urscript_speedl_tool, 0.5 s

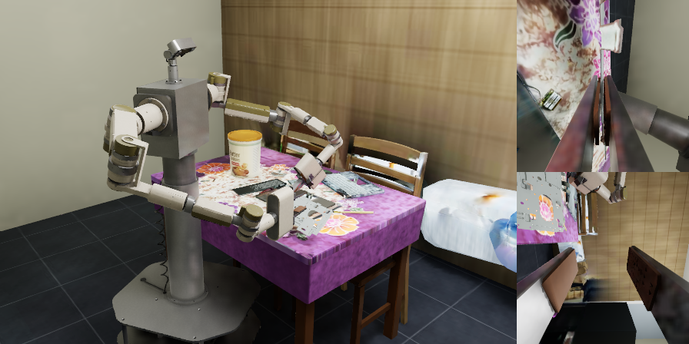R 143 608 1394, 60 1 80, 0 -100 1, 50. L 137 744 1784, -67 63 -40, -51 -78 -36, 2. Camera 863, 0 34 94, 100 0 0

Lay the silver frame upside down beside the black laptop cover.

speedl(in_tool([0.000, 0.000, 0.000, 0.00, 0.00, 0.00]), a=5) # right
rq_move(103) # right
speedl(in_tool([-0.002, 0.052, 0.094, -0.43, 0.08, -0.03]), a=5) # left
rq_move(255) # left
